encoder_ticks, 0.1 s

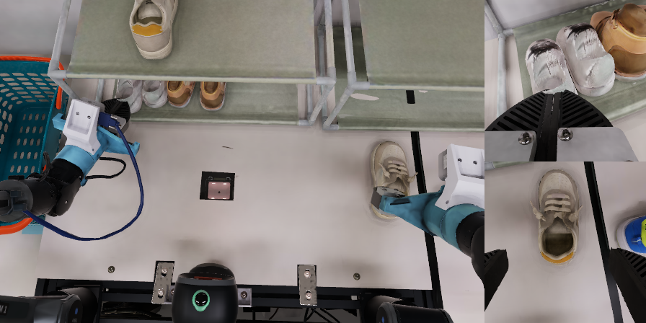R joints -6 50 -36 -1 56 5, 198 -313 278, 41 -6 -91, -15 -99 0, 96. L joints 2 101 -23 22 -49 2, 396 244 199, 87 -22 -43, -31 -94 -13, 0. Camera 88 -18 846, 29 0 -96, 3 -100 0
1975,2620,1644,2033,2682,2104,96,2066,3202,1790,2295,1486,2068,0

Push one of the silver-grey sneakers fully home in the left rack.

1975,2620,1644,2033,2682,2104,96,2027,3278,1792,2208,1387,2093,0
